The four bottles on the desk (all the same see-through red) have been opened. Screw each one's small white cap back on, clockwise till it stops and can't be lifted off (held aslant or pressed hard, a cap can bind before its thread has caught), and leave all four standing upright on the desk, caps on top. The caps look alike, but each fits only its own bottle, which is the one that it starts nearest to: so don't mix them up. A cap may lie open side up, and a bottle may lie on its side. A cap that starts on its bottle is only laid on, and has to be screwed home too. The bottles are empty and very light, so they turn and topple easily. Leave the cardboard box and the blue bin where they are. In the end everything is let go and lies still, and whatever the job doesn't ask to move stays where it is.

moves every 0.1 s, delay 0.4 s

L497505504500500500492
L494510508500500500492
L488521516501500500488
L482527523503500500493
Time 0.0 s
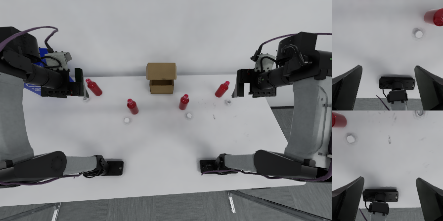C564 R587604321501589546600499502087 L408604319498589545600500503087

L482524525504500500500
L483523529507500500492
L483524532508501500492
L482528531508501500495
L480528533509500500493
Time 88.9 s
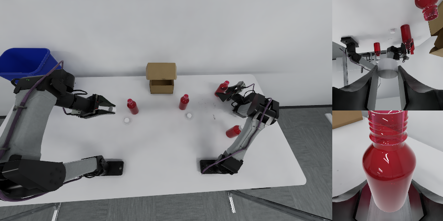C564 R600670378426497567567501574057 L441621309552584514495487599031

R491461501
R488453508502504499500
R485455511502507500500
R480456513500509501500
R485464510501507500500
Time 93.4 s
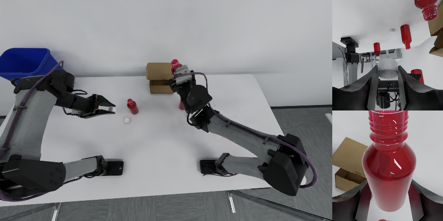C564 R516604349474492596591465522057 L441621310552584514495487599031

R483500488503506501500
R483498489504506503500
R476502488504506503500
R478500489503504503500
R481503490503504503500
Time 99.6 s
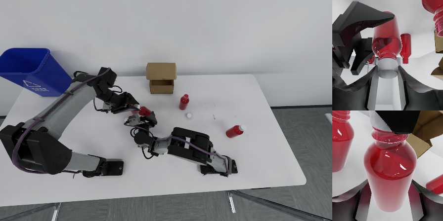C564 R477657324494500600586450505057 L465636321548588503492502600031

R497497499 L504506496531559499490
R496496498 L503506495523545499490
R495497498 L502506493514529499490
R495497498 L502506493506516499490
R496497499 L503505494502510499490
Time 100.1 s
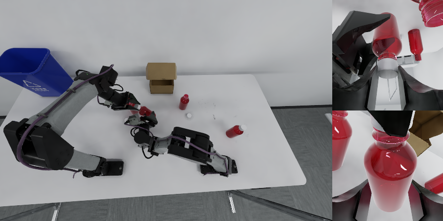C564 R478658324495500600586449505057 L466636322549587503520485597031

R497497499 L503505495501507499490
R497497499 L503505495500506499490
R497497499 L504505495499504499490
R498497500 L504504496498502499490
R498496500 L504504496498501499490
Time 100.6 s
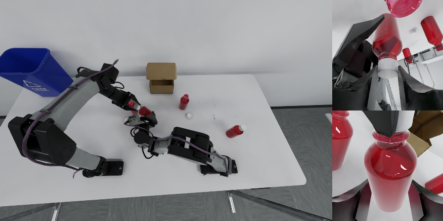C564 R478658324494500600586449505057 L465636322549587503546471584031

R497496500 L503503497
R497496500 L503503497
R497496500 L503503497497499498490
R497496500 L503503497497499499490
R497496500 L503503497497499499490
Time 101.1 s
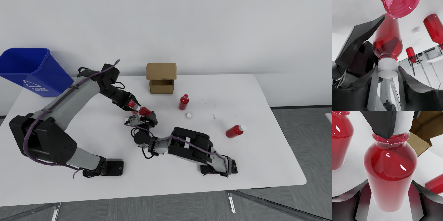C564 R478658324494501600585448506057 L466637321549587503550470581031

R498496500 L503503497497499499490
R498496500 L502503497497499499490
R498497500 L502503497497499499490
R498497500 L502503497497499499490
R498497500 L502503497497499499490
R498497500 L503504498501506499490
R498497500 L503505499505512499490
R498497500 L503505500516530500490
R498498500 L503505500525546501490
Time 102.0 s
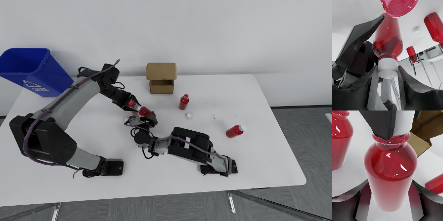C564 R478658324494500600586449505057 L466637321549587502551469580031

R498498500 L503504500532558501490
L502504499536563501490
L501504499538566501490
L500504500539567501490
L500504500539569501490
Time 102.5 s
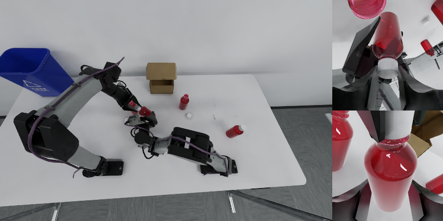C564 R478658324494500600586450505057 L466637321550586501567460562031

L501504500539569500490
L501504501539569500490
L501503500540570500490
L501501500541571500490
L501500500542571499490
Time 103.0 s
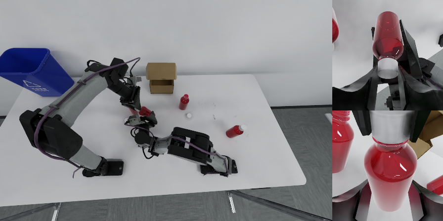C564 R477657324493500600587451506057 L467637320549587500582454467031

R502499501 L501498501542572498490
R504500503500503499500 L501495502543572497490
R506500503500503498500 L502493503533553497490
R507501503500504498500 L502492503522533497490
R508503503499504498500 L502491504514518497490
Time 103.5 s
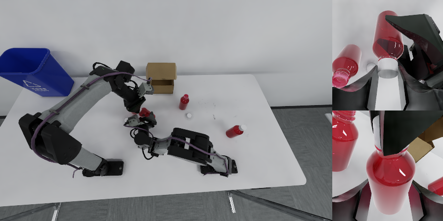C564 R476657323491500600587451508056 L467639319547588497524484404031

R508503503499504498500 L500489503510511497490
R507503502499503498500 L498486502508507497490
R506503501499503498500 L496483502507505497490
R506503501499503498500 L495482501506504497490
R506503500499503498500 L494481501506503497490
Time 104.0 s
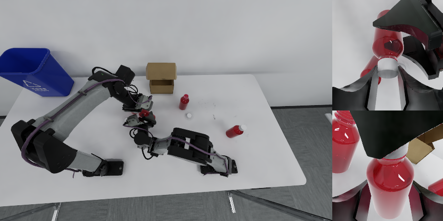C564 R475656323490499600587451508056 L466640319547588497475509404031

R505504500 L495480502506502497490
R505504500 L495481502505501497490
R504504500 L494481502505500497490
R504504500 L494482502505500497490
R503505500 L494482502505499498490
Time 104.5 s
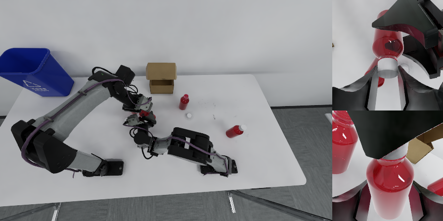C564 R476656324492499600587451507056 L467640320547588496470512405030

R503505500 L496482501505500498490
R503506499 L496484501504499498490
R503509499 L496488501503499498490
R504512499499500497500 L497492502
R505514499499500496500 L498494502
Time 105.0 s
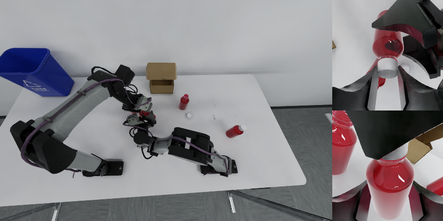C564 R476655324492499600587451506056 L467639319547588497468513406030

R506514499499501496500 L499495502
R506515498499501496500 L499495502
R506515499499501495500 L499496502
R507515499498501495500 L499497502
R507515499498501494500 L499498503
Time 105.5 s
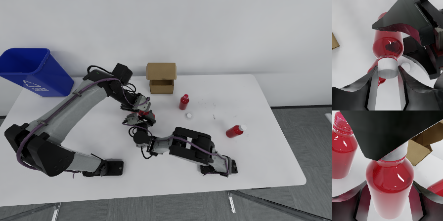C564 R475653324491498600588454507056 L466636319548587498468516407030

R506515498498501494500 L499498503
R506515498498502494500 L499498503
R507515499498502494500 L500498503
R507515499498502494500 L500498503
R507515499498502494500 L499498502
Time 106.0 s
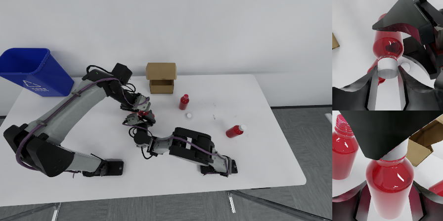C564 R474653324490498600589455507056 L466636319549587498468515407030

R507515498498502494500 L499498502
R507515499498502494500 L499499501
R508515499498502494500
R508515499498502494500
R508516498498502494500
R508516498498502493500
R508516498498503493500
R508516499498503493531
R508516499498503493531
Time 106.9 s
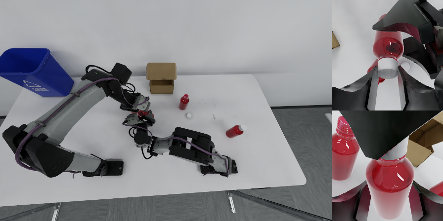C564 R474652324490497599589456508056 L466635319549587498468516406030

R505512499499502495521 L502505499
R498498501 L504518494494502502490
R495489502501499504500 L504522494492502503490
R494489502501498504500 L503522495492501503490
R494489501501498504500 L503520495493501503490
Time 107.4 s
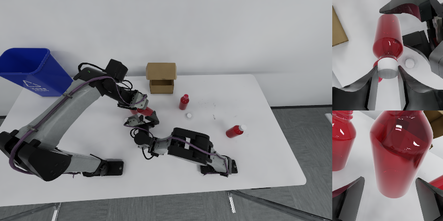C564 R477658323493500600585448506086 L465630321550586505471523407030

R494488494501498504500 L502513494495501502490
R495488487501498504500 L502504496
R497486474501499504500 L501500498
R498484461501499504500
R501484463501500504500
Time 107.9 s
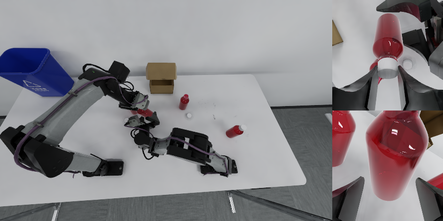C564 R478660323493501600585447506086 L465635320549587501470517406030

R503482466502501505500 L497492498501499499490
R506482469501503505500 L494484498503498498490
R508484477501503504500 L488471496505495496490
R507484485501503504500 L483457495508493495490
R506485492501502504500 L480448493510493494490
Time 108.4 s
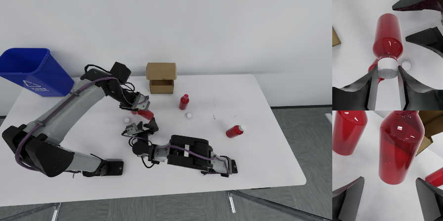C564 R476659312490501599584447509086 L465635320548588500470516406030

R509485498500502505500 L476444490510492494490
R510484499499502507500 L474447487509491495490
R511483500499502508500 L472450484507490495490
R508485500499501507500 L478461486505493496490
R512488502498502507495 L476463485505492497490
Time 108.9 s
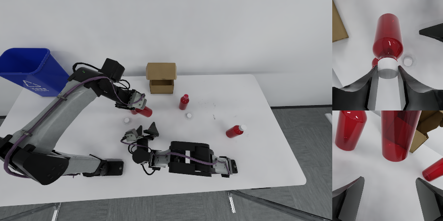C564 R477657306492500600585448507086 L462627320551586509475525406030

R516489503498502508495 L473464484506491498490
R519486505497502510500 L467460483507488498490
R515488506498502509500 L474465485507491498490
R517490508497502509500 L469470488506489501490
R519492510497502510500 L463475491504487503490
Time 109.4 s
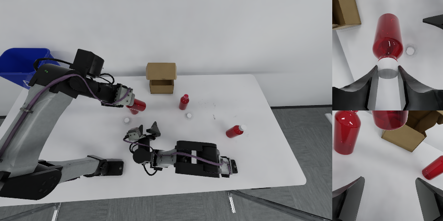C564 R479653305492501600589455507084 L454613317552582521485534407030

R521493510496502509500 L459477494503485505490
R522491513495502511495 L456484499502485507490
R522493513494501512495 L455493503499485509490
R522496512494501511495 L456500507497486510490
R523500512493501510495 L457508513495488511490
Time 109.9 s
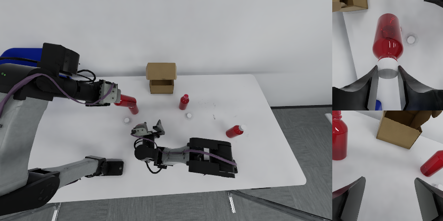C564 R485650308496503600594466505082 L443603315549581533499539408030

R523503511492501509495 L459513515494490511490
R525503511492501509500 L458515517493490512490
R519503507493501507500 L468508511496493509490
R520504506493501507500 L469509511496495509490
R520506506492502507500 L467512512495495509490
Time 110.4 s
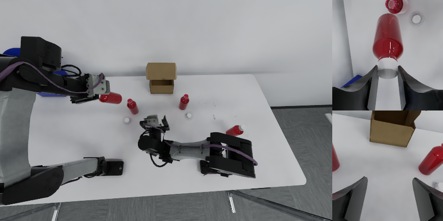C564 R493646314500509600598481502074 L428604318534586538513535407030

R525505508492503508500 L463517516493494510490
R521504506493502507500 L469514513494496509490
R521505503493502507495 L469515513495496509490
R521506502492503507495 L468515513495496509490
R525506504491504508500 L463520517494496509490
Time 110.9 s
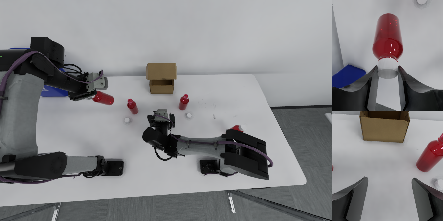C564 R500646318502517599600491499073 L417612324523592531520526406030

R521505503492503506500 L469516516496497508490
R521505501492504506500 L469517516496497508490
R521507499491504506500 L469517515496497508490
R524507500491505507500 L465524515494497508490
R520504500493504506500 L469519513495498507490
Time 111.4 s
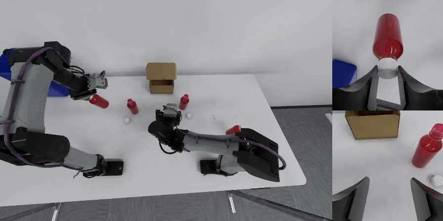C564 R508647322506525597600500494069 L408622328515597518525514404030

R519504499493504506495 L471517512496498507490
R518505498493504506495 L473514510497498507490
R519505498493505505500 L474514509497498506490
R517504497493504505500 L475514508497498506490
R514503497494504504500 L477511507497498505490
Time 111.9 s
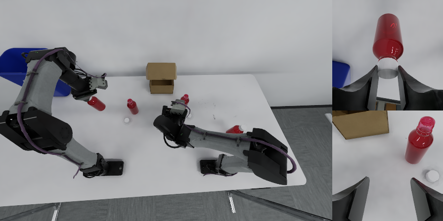C564 R514648324509534594599506488068 L400633333509599508529505404030

R510501497496502504500 L481505506499499504490
R511499497496503504500 L483503505499499504490
R511498498496504505500 L484501504500498504490
R513498498496504505500 L484501503499498504490
R513498498496504505500 L484502503499498503490
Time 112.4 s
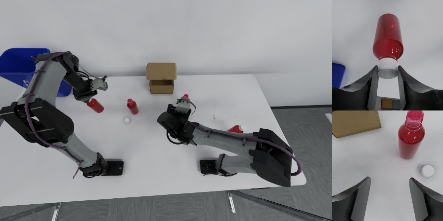C564 R519651324513541590598510482065 L395641335506600502532500405030

R512497498496504505500 L483503503499498503490
R512497498496504505500 L484503502499498503490
R509498498497503504500 L485500502499498503490
R505496498498502503500 L487498502500499503490
R503495498499501503500 L488497501500499503490
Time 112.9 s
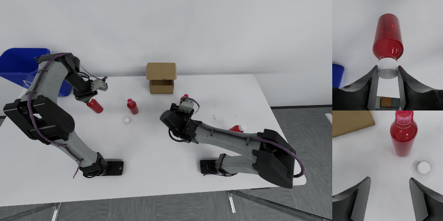C564 R522652324514546588597512478065 L393643336505600500533498405030

R502494499 L489496500500499503490
R502493500 L489496500
R502493500 L489496500
R502494500 L491497499
R501496500 L494499498
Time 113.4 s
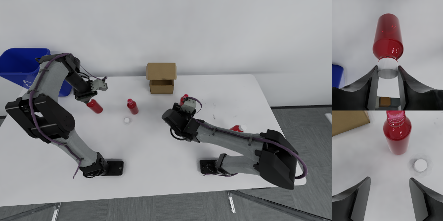C564 R525653323516549586596514474065 L392645336505600499533498406030

R500498500 L498500498
hold
hold
R499498501
R499498501
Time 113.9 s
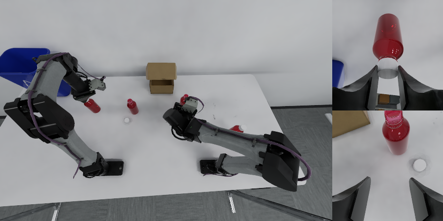C564 R525651323516550585595515474065 L389644337502600500535499406030

R499498501
hold
hold
hold
hold
hold
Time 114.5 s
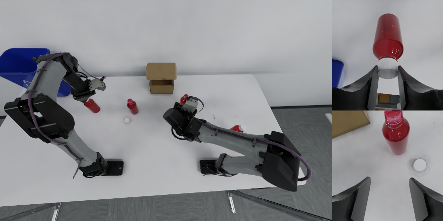C564 R525651323516550585595516474065 L389644337502600500535499406030

R508502500496504503500 L501502499
R517504499493508506500 L500504499
R523506497490511509495 L500508499
R524508493488512510495 L500513499
R522509490487512510495 L500516499
R521510488487512510500 L500518500
R520511486487513510500 L499514504
R519511486487513510500 L498512506
R517510486487514510500 L498508506503500500490
